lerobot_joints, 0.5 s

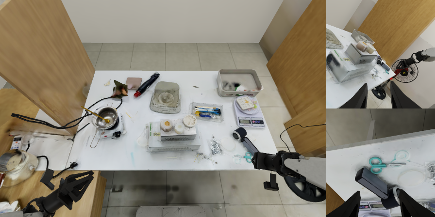R joints -39 -81 91 118 69 10 43, 344 -376 117, 29 -5 -96, 18 98 0, 50. L joints -42 87 -29 -110 103 -42 55, 262 315 250, 60 -80 7, -64 -42 64, 29. Torso joints -158. Base. Head 0 58. Camera 160 59 856, 53 0 -85, -1 -100 0
{"right_j1.pos": -39.4, "right_j2.pos": -80.8, "right_j3.pos": 90.9, "right_j4.pos": 117.7, "right_j5.pos": 69.1, "right_j6.pos": 10.1, "right_j7.pos": 43.5, "right_grip.pos": 56, "left_j1.pos": -41.9, "left_j2.pos": 87.1, "left_j3.pos": -28.8, "left_j4.pos": -109.8, "left_j5.pos": 102.6, "left_j6.pos": -41.8, "left_j7.pos": 55.4, "left_grip.pos": 32, "t1.pos": -157.7, "forward.pos": 0.0, "left.pos": 0.0, "turn_left.pos": 0.0, "pan.pos": 0.0, "tilt.pos": 57.9}

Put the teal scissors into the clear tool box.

{"right_j1.pos": -39.0, "right_j2.pos": -79.9, "right_j3.pos": 91.4, "right_j4.pos": 115.0, "right_j5.pos": 71.3, "right_j6.pos": 10.3, "right_j7.pos": 41.2, "right_grip.pos": 55, "left_j1.pos": -41.9, "left_j2.pos": 87.1, "left_j3.pos": -28.8, "left_j4.pos": -109.8, "left_j5.pos": 102.6, "left_j6.pos": -41.8, "left_j7.pos": 55.4, "left_grip.pos": 33, "t1.pos": -157.7, "forward.pos": 0.0, "left.pos": 0.0, "turn_left.pos": 0.0, "pan.pos": 0.0, "tilt.pos": 57.8}
